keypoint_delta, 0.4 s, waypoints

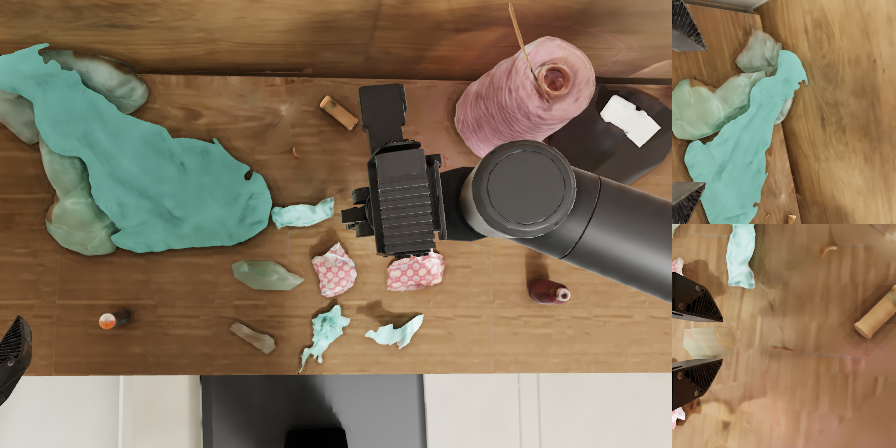R 87 651 52, 0 100 1, 100 0 10, 35. L -344 500 -38, 19 58 79, 97 4 -26, 108. Camera 708, 4 100 7, 100 -4 0

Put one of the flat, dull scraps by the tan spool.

R494495544541497544469493547
